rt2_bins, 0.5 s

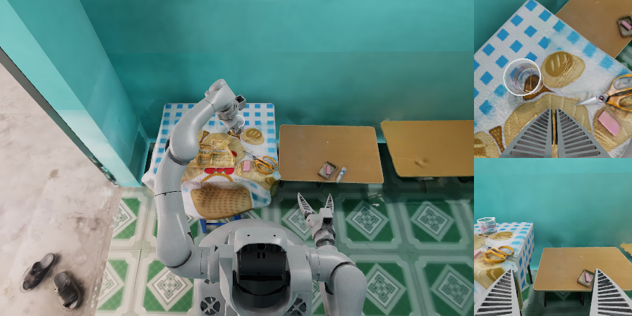R 343 -258 343, 93 -1 -36, -2 -100 -2, 119. L 667 94 372, 19 -14 -97, -75 -65 -5, 5. Camera -154 41 1502, 51 3 -86, 2 -100 -2

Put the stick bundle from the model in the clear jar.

0 128 128 128 128 128 128 2 167 125 136 106 113 168 255
